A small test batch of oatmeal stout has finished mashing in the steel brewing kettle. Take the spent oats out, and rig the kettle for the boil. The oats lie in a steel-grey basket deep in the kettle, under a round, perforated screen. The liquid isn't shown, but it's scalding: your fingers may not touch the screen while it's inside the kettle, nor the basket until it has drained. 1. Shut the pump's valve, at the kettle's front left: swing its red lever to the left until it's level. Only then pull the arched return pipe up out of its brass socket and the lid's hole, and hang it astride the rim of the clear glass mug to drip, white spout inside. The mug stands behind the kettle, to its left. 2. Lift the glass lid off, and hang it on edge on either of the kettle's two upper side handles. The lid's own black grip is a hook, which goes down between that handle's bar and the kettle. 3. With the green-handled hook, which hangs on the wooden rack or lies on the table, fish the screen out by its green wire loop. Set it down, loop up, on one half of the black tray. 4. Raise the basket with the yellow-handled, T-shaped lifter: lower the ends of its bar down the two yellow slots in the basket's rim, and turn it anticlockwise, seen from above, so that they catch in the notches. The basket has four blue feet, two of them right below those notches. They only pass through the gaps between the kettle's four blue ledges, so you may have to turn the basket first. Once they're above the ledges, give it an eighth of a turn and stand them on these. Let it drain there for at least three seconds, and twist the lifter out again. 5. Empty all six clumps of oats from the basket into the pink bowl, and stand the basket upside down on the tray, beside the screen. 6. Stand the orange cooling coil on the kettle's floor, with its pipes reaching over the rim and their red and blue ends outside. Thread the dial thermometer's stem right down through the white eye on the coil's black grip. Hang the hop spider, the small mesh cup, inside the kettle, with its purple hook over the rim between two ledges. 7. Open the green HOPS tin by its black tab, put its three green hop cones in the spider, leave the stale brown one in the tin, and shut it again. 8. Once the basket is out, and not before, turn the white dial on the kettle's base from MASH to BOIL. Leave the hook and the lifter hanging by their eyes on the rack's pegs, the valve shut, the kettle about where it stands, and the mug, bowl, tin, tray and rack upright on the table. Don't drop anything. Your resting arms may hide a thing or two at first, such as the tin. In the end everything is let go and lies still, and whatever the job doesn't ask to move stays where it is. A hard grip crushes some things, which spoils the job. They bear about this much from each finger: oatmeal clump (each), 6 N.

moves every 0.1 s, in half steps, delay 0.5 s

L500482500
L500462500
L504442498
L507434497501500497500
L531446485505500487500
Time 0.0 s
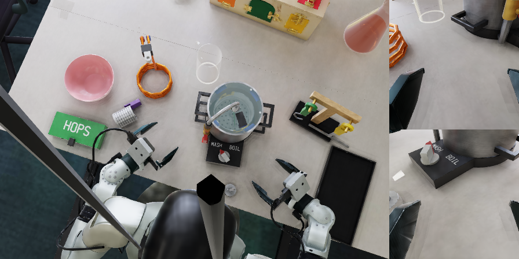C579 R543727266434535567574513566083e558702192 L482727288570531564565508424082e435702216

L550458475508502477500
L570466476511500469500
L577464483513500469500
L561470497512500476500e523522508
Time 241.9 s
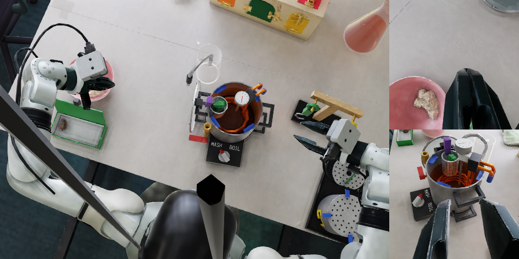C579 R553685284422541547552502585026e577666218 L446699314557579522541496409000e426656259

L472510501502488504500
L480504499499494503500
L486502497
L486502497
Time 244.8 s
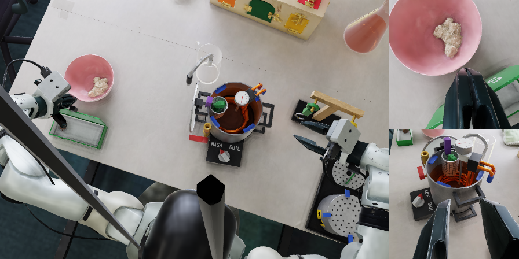C579 R553685284422541547552502585026e577666218 L425711307540582540569501428000e427650256

L479534437
L479538439
L486532456
L487530464
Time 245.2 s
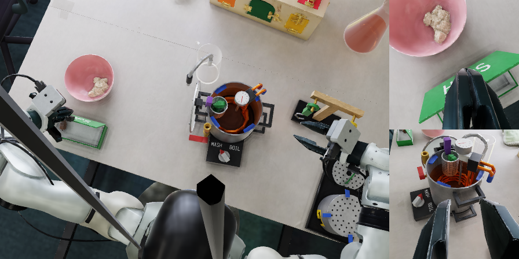C579 R553685284422541547552502585026e577666218 L423711298542582540569501427000e428647254

L488530470
L487534469
L485524474497496503500
L485522480497496503500
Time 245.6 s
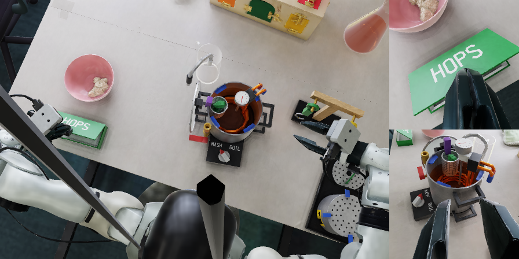C579 R553685284422541547552502585026e577666218 L421716290542581540568500427000e427648253

L486520482497496503500
L488522481495496504500
L488520481495496504500
L490520480494496502500
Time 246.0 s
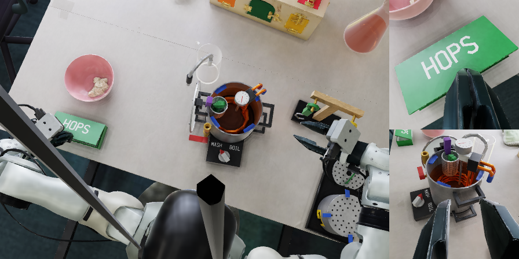C579 R553685284422541547552502585026e577666218 L420720286543581540568500427000e425651254

L490520480
L489514483
L488508486497496503500
L490506487497496503500
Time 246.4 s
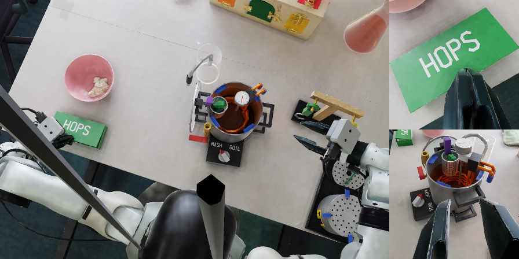C579 R553685284422541547552502585026e577666218 L420723286542581541569501427000e425654254

L490506487496496502500
L492506486494496502500
L492506486494496502500
L493504488494498502500
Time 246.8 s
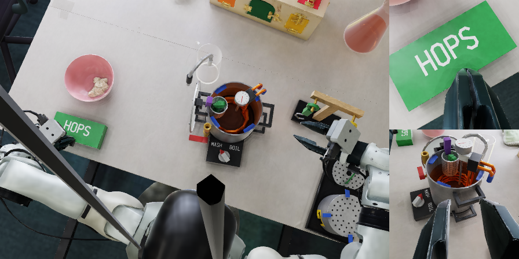C579 R553685284422541547552502585026e577666218 L420725285543581541569500427000e424655255

L495504489
L496504491
L497502493
L498502494
